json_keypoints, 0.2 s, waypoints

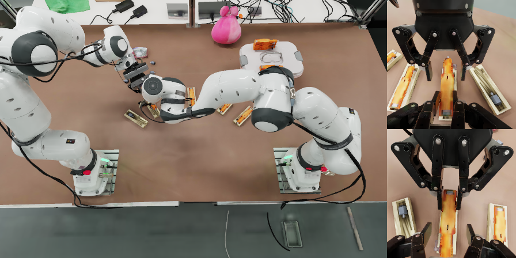R 325 236 88, 34 22 -92, 55 -83 0, 61. L 365 268 99, -52 -33 -79, -54 84 0, 24. Camera -233 21 1052, 38 -1 -93, -2 -100 0
{"right": {"points": [284.2, 209.6, 198.4, 302.4, 269.4, 88.3, 346.9, 202.2, 88.7]}, "left": {"points": [427.7, 307.6, 193.0, 353.4, 286.0, 98.7, 376.8, 249.3, 98.8]}}

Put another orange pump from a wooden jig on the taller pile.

{"right": {"points": [283.8, 212.1, 198.3, 313.4, 255.4, 88.5, 335.3, 221.7, 88.4]}, "left": {"points": [427.5, 307.8, 193.1, 359.7, 276.1, 98.7, 370.5, 259.2, 98.8]}}
